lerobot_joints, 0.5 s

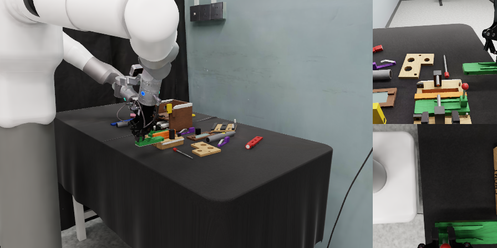R joints 61 72 -88 -125 27 39 41, 266 -160 69, 1 40 -92, 100 -2 0, 11. L joints -72 36 114 -71 -65 -26 -40, 410 -12 87, -1 -95 -31, -100 1 -1, 29. Camera -209 -975 360, 61 75 -26, 77 -63 -1
{"right_j1.pos": 61.1, "right_j2.pos": 72.0, "right_j3.pos": -88.1, "right_j4.pos": -124.6, "right_j5.pos": 27.0, "right_j6.pos": 39.1, "right_j7.pos": 41.5, "right_grip.pos": 15, "left_j1.pos": -71.8, "left_j2.pos": 35.6, "left_j3.pos": 113.8, "left_j4.pos": -71.0, "left_j5.pos": -65.4, "left_j6.pos": -25.5, "left_j7.pos": -39.8, "left_grip.pos": 42}

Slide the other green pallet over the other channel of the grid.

{"right_j1.pos": 59.5, "right_j2.pos": 63.0, "right_j3.pos": -87.9, "right_j4.pos": -123.6, "right_j5.pos": 29.2, "right_j6.pos": 45.3, "right_j7.pos": 36.1, "right_grip.pos": 0, "left_j1.pos": -71.0, "left_j2.pos": 35.0, "left_j3.pos": 113.7, "left_j4.pos": -69.9, "left_j5.pos": -65.6, "left_j6.pos": -25.8, "left_j7.pos": -40.2, "left_grip.pos": 43}
